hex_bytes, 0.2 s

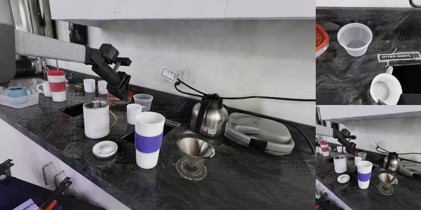R -143 232 688, 50 64 58, 80 -7 -60, 30. Camera 348, 3 34 94, 100 -8 0

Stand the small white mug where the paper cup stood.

7FC80A7FF800800800957
